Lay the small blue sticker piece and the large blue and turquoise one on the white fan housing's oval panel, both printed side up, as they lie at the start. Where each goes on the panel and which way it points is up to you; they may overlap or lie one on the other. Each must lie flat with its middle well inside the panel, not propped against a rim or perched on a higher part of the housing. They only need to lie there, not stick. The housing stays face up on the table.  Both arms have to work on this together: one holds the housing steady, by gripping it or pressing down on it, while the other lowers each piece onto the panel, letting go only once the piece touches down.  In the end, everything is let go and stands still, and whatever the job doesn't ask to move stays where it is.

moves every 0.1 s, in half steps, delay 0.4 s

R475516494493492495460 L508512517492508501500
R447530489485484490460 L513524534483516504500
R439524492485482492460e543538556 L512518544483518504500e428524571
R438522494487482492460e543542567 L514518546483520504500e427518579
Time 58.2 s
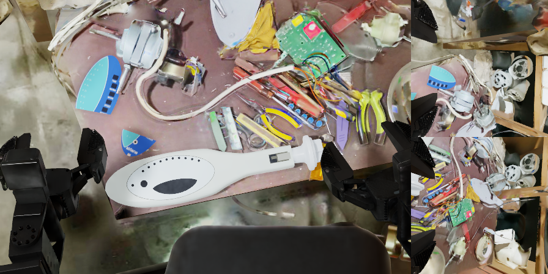C580 R563757297471559576593500536082e606686174 L447757298495559581600498508082e464708166

R437528491485480490460 L514522546481520505500
R437526491485482492461 L514518544483518504500
R438524496487482492473 L516518545486520502500
R438526494487482490489 L514522544483520504500
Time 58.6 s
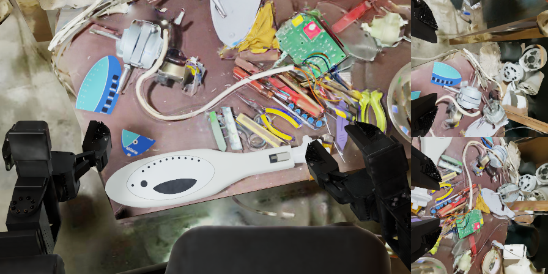C580 R554763294468568566590499545043e609692181 L450762303502568573600500498082e456712176

R443526492487482490500e488546575 L513520540483516504500
R464514497493490495500e497528552 L510508528492510503500
R474510500494492497500 L507506521494508501500
R473516494493490495500 L508512517490510501500
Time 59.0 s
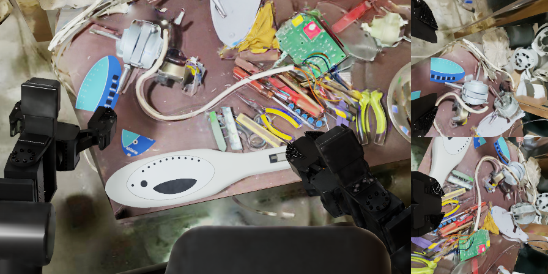C580 R542770291466578553583498556000e610701194 L452768311509577563599501484082e446714192

R470514496493490495500 L505510521492510503500e475488547
R474510496494494497500 L505506519494508503500
R478508497494494499500 L504506513494506501500
R482508496494494497500 L505506511496504499500
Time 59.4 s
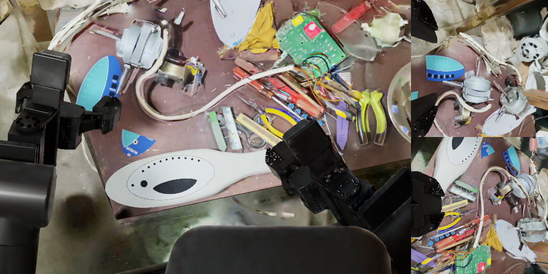C580 R535773290466582545578499563000e608708204 L454771316513582556597501476082e441713204

R484506500 L503506508496504501500
R484506498498496500500 L505506509496504501500
R486508496496496497500e500506526 L503504510496504501500
R490506499e502506529 L501504508
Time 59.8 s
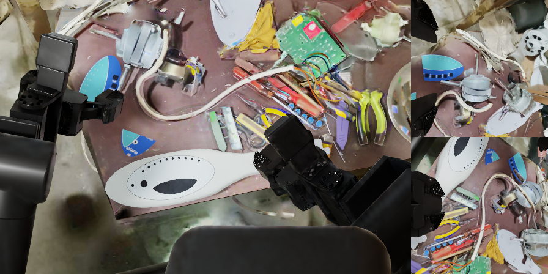C580 R531776289466585539575500566000e605711210 L455772319514585551596501471082e438711212

R497502504 L499502504
Le489494505
Le490494503
hold
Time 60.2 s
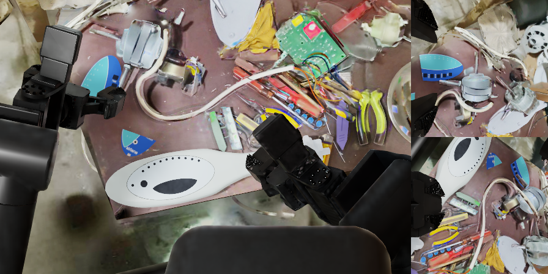C580 R528777288466587536573500568000e604712213 L456774320515586548595501469082e437710215

hold
hold
hold
hold
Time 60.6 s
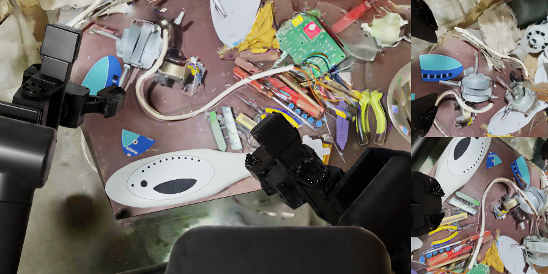C580 R528777289466587537573500568000e604712214 L456774321515587548595501469082e436709217

R496508497 L499516496485502504500
R495516493 L497532492470502510500
R495520489 L501532496466500512500
R498520488 L502532498466500512500
R498520488e509498505 L498532498466502512500
R498520488e509498507 L498532498466502512500
R497522492498498498500 L492536497468500512500
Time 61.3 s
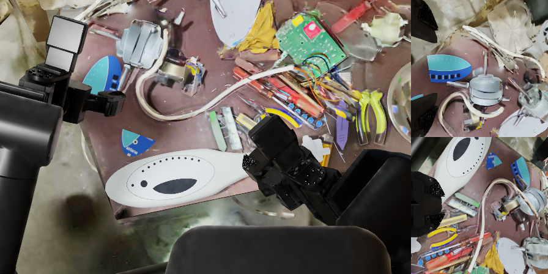C580 R526779288466586537573500568000e604712214 L455780318510594532595501468082e437706228

R495520491 L496542497470500510500
R497514495 L500546498483502506500
R500510498 L495538503
R500508498 L496536497
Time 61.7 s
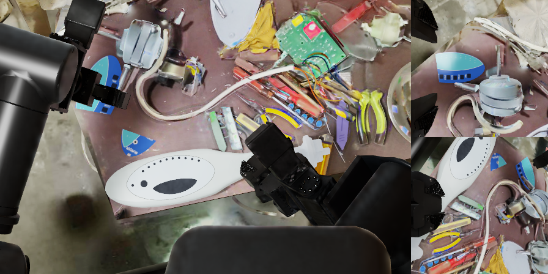C580 R526783286466587536573500568000e605712214 L455787316503599510595500468082e439699244

R500508498 L502528498e503490510
R500506498 L502522500e500488512
R502504500 L496516501
R500504500e509498507 L498514500
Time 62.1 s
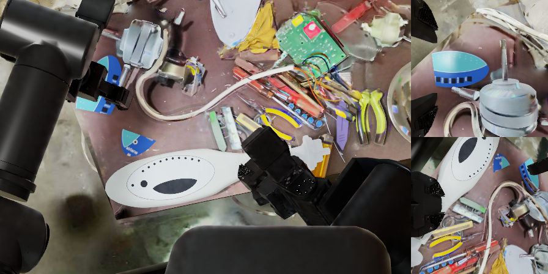C580 R525785285466587536573500569000e605712215 L454796316500600500595500468082e445694254

R500504500e511498510 L506514499
L504510501
R500504500 L502508500
R500508500 L504508501
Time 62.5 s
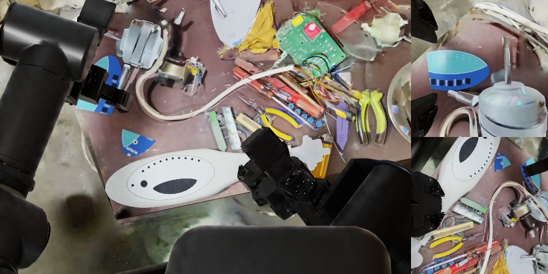C580 R525786285466587536573500569000e605712215 L454800316500600500595500468082e446692256

R502508500 L504508501
R502508498 L504506501
R503508496 Le497492506
R505508497 Le495492505
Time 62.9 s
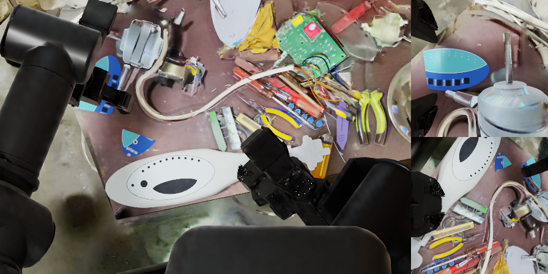C580 R525787285466587536573500569000e606712216 L454803316500600500595500468082e448692256

R505508495 L496498501
R505508495
R507508495
R507508495
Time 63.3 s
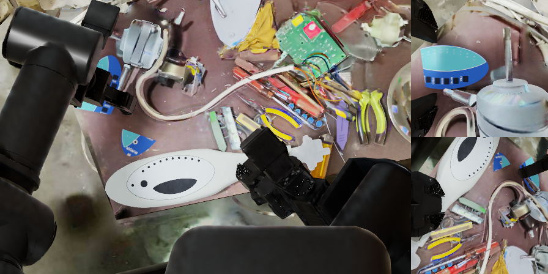C580 R524787286465587536573500569000e607712216 L455804316500600500595500467082e448692257

R505508495
R505508495
R507508495 L502504498
R507508495 L503506496502496500500
R507508495 L503508496
R507508495 L505508495
R507508495 L502506498
R507508495 L504506499
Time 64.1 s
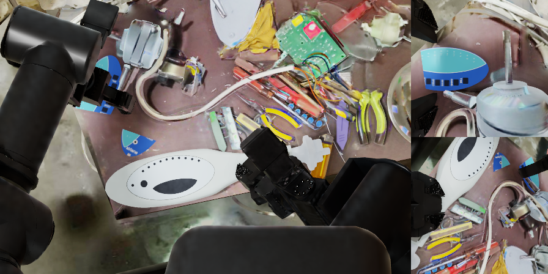C580 R524787286465586536573500569000e607712216 L454804316499600500595501468082e448692257

R507508495 L504506499e507492509
R507508495 L500500500
R505508495 L500500500
R507508495
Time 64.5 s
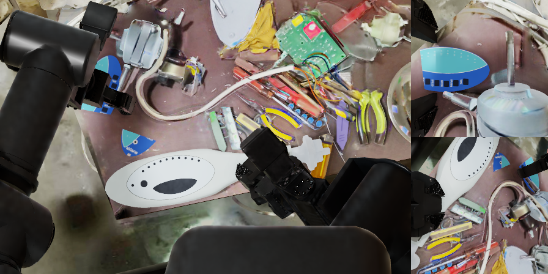C580 R524787286465586536573500569000e607712216 L454805316500600501595501469083e448692257

R507508495
R507508495
R507508495
R507508495 L502498500500500500494
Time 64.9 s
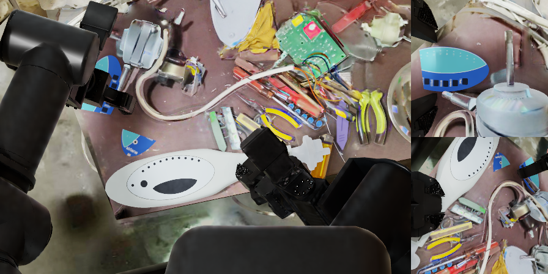C580 R524787286465586536573500569000e607712216 L454805316500600501595500469083e447691257

R507508495 L502494500500500498494
R507508495 L500494500500500498492
R507508495 L498494498500498500494
R507508495 L500496498500498500493
R507508495 L500496498500500500494
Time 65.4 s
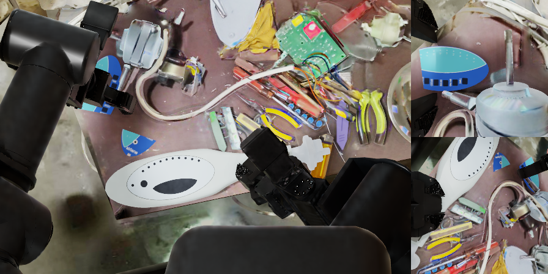C580 R524787286465586536573500569000e607712216 L455804316500600501595500469081e447691257

R507508495 L500498498500500500493
R507508495 L500500498500500500494
R507508495 L498502498500500500493
R507508495 L498502498500500500493e495494503
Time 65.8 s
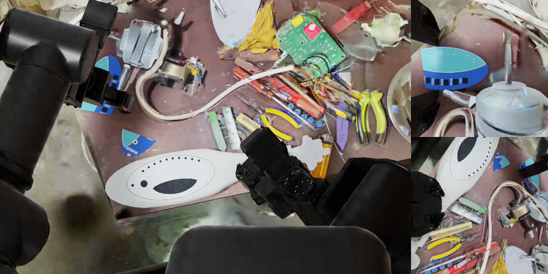C580 R524787286465586536573500569000e607712216 L455803316500600501595500469074e446691257

R507508495 L498502498500500500493e495492503
R507508495 L498502498498500500504
R507508495
R507508495 L496500497
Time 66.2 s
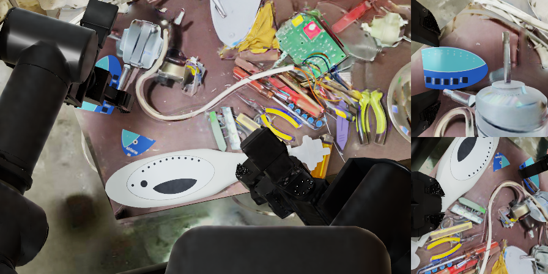C580 R524787286465586536573500569000e607712216 L455803316500600501595500469072e446691257

R507508495 L498498498
R507508495 L490496499
R507508495 L484496502
R507508495 L483490504
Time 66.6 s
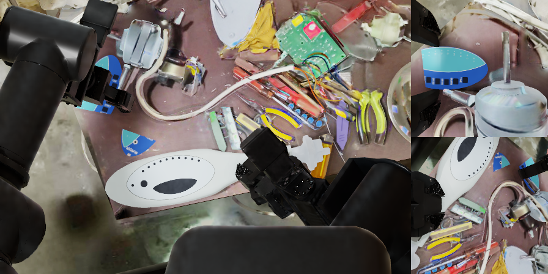C580 R524787286465586536573500569000e607712216 L455803316500600501595500469072e446690258

R507508495 L487484504
R507508495 L495456503
R507508495 L499432504
R507508495 L513436492502486498500
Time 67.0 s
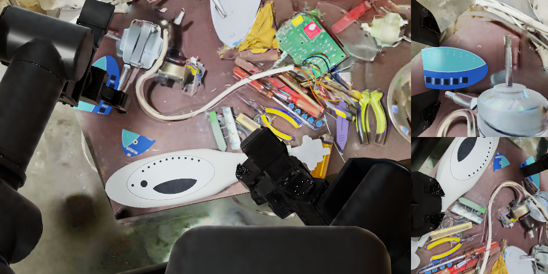C580 R524787286465586536573500569000e607712216 L453802316501600500595500469072e445689258

R505508495 L528450476502474498500
R507508495 L549480454499466492500e493546451
R507508495 L560498448499464492500e504552442
R507508495 L536504460497476495500
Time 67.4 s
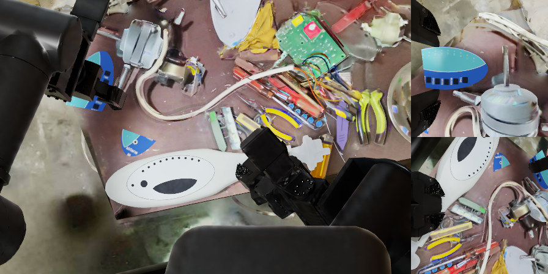C580 R524787286465586536573500569000e607712216 L452793316499600500596501471072e440689256

R507508495 L540506459497476494500
R507508495 L546500456501468496500
R507508495 L542506459499478494500e495528451
R507508495 L540508459497478494500e486520452
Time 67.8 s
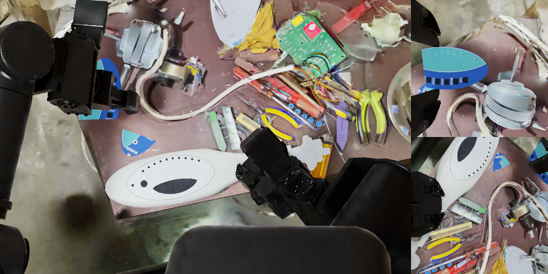C580 R524787286465586536573500569000e607712216 L459788308499600500600501491072e439697246

R507508495 L532502456498470500500
R507508495 L534506458498480498500
R507508495 L538506459498480498500
R507508495 L544500456500470498500e502522438
